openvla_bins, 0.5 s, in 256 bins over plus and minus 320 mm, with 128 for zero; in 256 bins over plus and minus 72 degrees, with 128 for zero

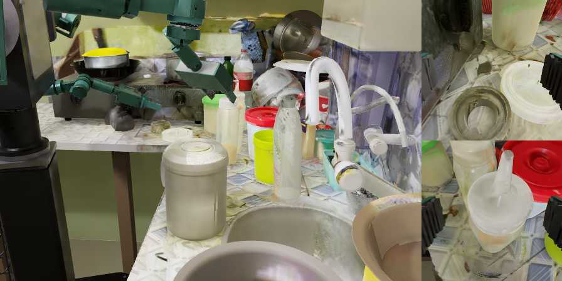R 36 -141 1164, 46 42 78, 79 21 -58, 77. L -224 -149 1512, 90 28 33, 23 33 -92, 80. Camera 503, 0 -94 -35

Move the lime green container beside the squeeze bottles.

124 134 98 111 126 118 243 128 128 128 128 128 128 255
